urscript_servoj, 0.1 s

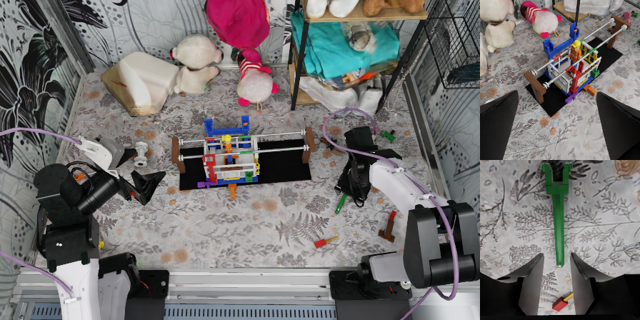R joints 7 79 44 -40 7 38, 238 -274 48, 26 -9 -96, -51 -86 -6, 31. L joints 14 29 42 -25 52 9, 211 222 295, 78 -61 -14, -61 -79 -1, 89. Camera -157 -10 963, 49 3 -87, 1 -100 -3
servoj([0.1245, 1.3868, 0.7671, -0.7014, 0.1242, 0.6687]) # right
rq_move(169) # right
servoj([0.2393, 0.5100, 0.7274, -0.4402, 0.9044, 0.1547]) # left
rq_move(3) # left

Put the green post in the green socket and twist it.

servoj([0.1387, 1.4792, 0.7321, -0.5974, 0.1673, 0.6726]) # right
rq_move(171) # right
rq_move(0) # left
